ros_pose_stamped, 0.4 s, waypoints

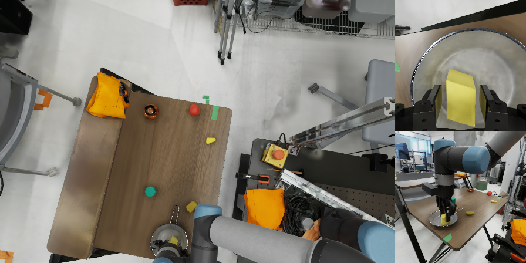R 575 184 39, 1 0 -100, 99 -15 1, 38. Camera 537 -76 1025, 4 -17 -98, -98 -21 0
pose: {position: {x: 0.5745, y: 0.1837, z: 0.0395}, orientation: {x: 0.757, y: 0.654, z: 0.002, w: 0.003}}
gripper: {position: 0.0385}

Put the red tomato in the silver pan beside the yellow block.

pose: {position: {x: 0.5721, y: 0.1762, z: 0.0786}, orientation: {x: 0.757, y: 0.654, z: -0.001, w: 0.001}}
gripper: {position: 0.0427}
